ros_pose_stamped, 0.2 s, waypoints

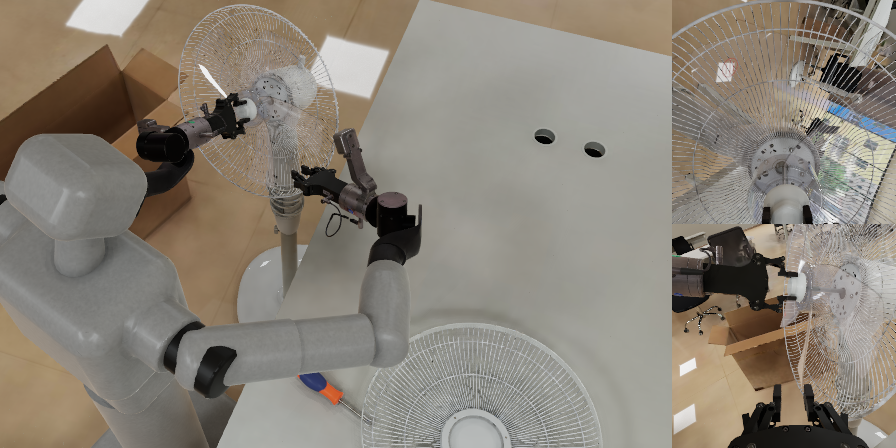R 517 0 182, 10 96 -28, 95 -17 -26, 22. L 558 200 207, 91 4 -42, 36 44 82, 33. Camera -286 -682 1505, 46 34 -82, 59 -80 0
right_pose: {position: {x: 0.5165, y: -0.0003, z: 0.1824}, orientation: {x: -0.660, y: -0.450, z: -0.389, w: 0.459}}
right_gripper: {position: 0.0224}
left_pose: {position: {x: 0.5578, y: 0.2005, z: 0.2075}, orientation: {x: 0.436, y: 0.721, z: 0.297, w: 0.449}}
left_gripper: {position: 0.0329}

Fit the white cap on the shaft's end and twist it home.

right_pose: {position: {x: 0.5160, y: -0.0005, z: 0.1831}, orientation: {x: -0.660, y: -0.450, z: -0.390, w: 0.458}}
right_gripper: {position: 0.0217}
left_pose: {position: {x: 0.5550, y: 0.2009, z: 0.2075}, orientation: {x: 0.440, y: 0.719, z: 0.299, w: 0.448}}
left_gripper: {position: 0.0000}
